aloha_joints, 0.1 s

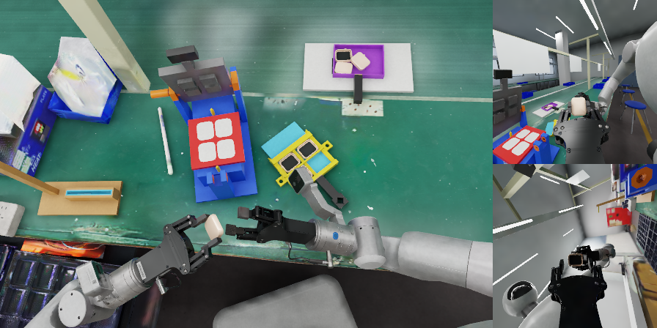R joints 5 55 -57 -109 131 25 48, 291 -20 237, 37 82 43, -9 49 -87, 61. L joints -22 66 63 -112 -62 -36 -38, 287 38 264, 16 -95 25, -99 -17 0, 37. Camera 142 -60 857, 37 0 -93, -31 -94 -12
[-0.387, 1.154, 1.108, -1.962, -1.078, -0.635, -0.671, 0.52, 0.084, 0.962, -0.988, -1.901, 2.280, 0.435, 0.834, 0.86]

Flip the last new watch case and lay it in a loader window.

[-0.387, 1.154, 1.107, -1.962, -1.078, -0.635, -0.671, 0.34, 0.088, 0.945, -0.988, -1.923, 2.289, 0.415, 0.799, 0.80]
